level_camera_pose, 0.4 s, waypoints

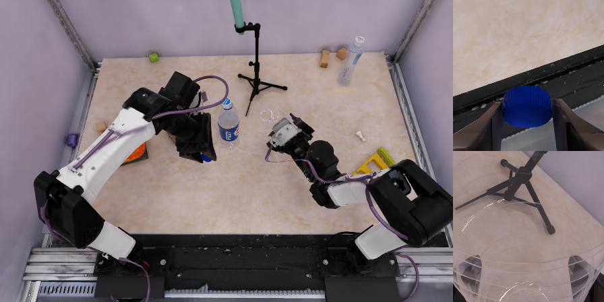R 127 790 524, -45 1 89, 75 -54 39, 59. L -83 743 401, 41 90 15, 91 -40 -8, 32. Camera 952, -4 87 48, 100 4 0
R532697381455501589575446539059 L479686350541590515591460492032

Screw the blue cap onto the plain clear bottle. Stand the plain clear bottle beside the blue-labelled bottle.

R529696374452506588561430537018 L491665352556577529580440506000
